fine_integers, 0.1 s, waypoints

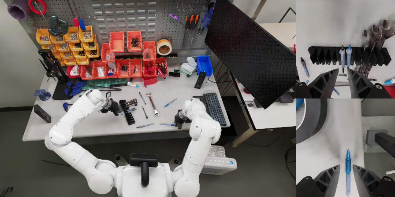R 430 -190 26, 2 25 -97, -100 3 -1, 23. L 490 213 92, 22 -43 -88, 89 46 -1, 16. Camera -103 -26 1216, 53 3 -85, 6 -100 0
43009,-19041,2631,-20507,21028,2506,2262,48986,21252,9205,13936,23058,-3632,1577

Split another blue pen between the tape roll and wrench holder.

42751,-18953,1169,-20499,21116,2593,0,49061,21236,9203,13961,23050,-3601,1472
